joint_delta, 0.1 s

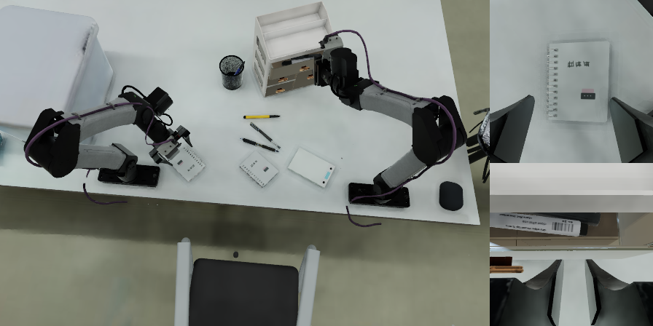R joints 36 92 54 10 14 5, 389 -187 145, 83 30 -47, 36 -93 4, 24. L joints -32 66 28 -52 48 102, 74 252 58, -39 -63 -67, -75 64 -16, 86. Camera -301 20 1036, 35 1 -94, 8 -100 2

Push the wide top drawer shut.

R499494504572491493501 L500499500495500496501
